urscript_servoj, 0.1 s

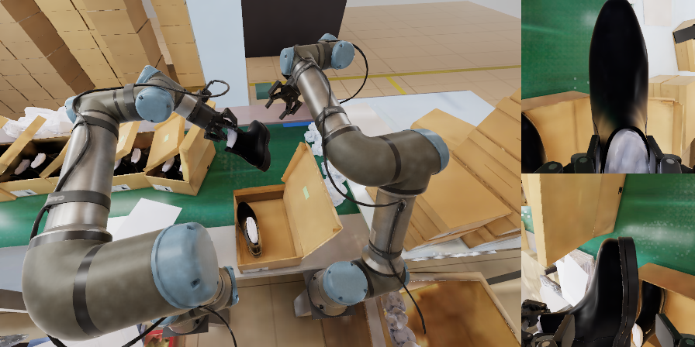R joints -81 -116 -53 -120 136 -8, 590 -123 426, -30 68 -67, 0 -70 -71, 79. L joints -80 -85 -88 -108 47 15, 464 31 431, 0 -71 -71, 0 -71 71, 45. Camera -93 -16 912, 62 -4 -79, -9 -100 -2
servoj([-1.4208, -2.0193, -0.9283, -2.0917, 2.3758, -0.1318]) # right
rq_move(26) # right
servoj([-1.3945, -1.4884, -1.5404, -1.8874, 0.8193, 0.2669]) # left
rq_move(124) # left

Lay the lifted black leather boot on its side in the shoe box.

servoj([-1.3860, -1.9763, -1.0592, -1.9720, 2.3866, -0.0845]) # right
rq_move(25) # right
servoj([-1.3948, -1.4879, -1.5392, -1.8870, 0.8180, 0.2673]) # left
rq_move(242) # left
